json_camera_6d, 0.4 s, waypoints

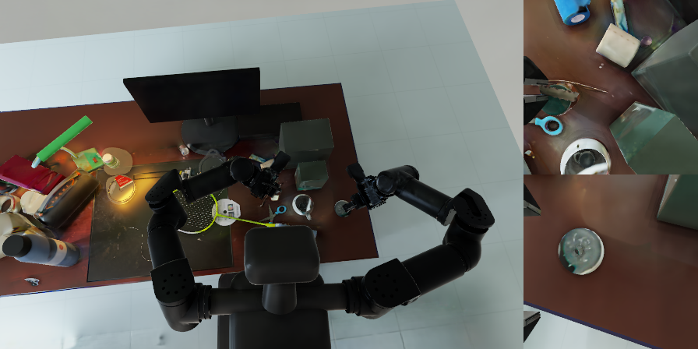R 379 123 1269, -1 34 94, 93 -35 13, 88. L 35 53 1232, 15 13 98, 81 55 -20, 10. Camera 1344, 0 -33 -94
{"right": {"position": [0.379, 0.123, 1.269], "rotation": [-0.374, -0.875, 0.308, 0.927, -0.350, 0.132], "gripper": 0.088}, "left": {"position": [0.035, 0.053, 1.232], "rotation": [0.569, -0.822, 0.021, 0.808, 0.555, -0.198], "gripper": 0.010}}

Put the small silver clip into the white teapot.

{"right": {"position": [0.379, 0.123, 1.269], "rotation": [-0.374, -0.875, 0.308, 0.927, -0.350, 0.132], "gripper": 0.088}, "left": {"position": [0.117, 0.095, 1.247], "rotation": [0.539, -0.824, -0.175, 0.797, 0.567, -0.209], "gripper": 0.004}}
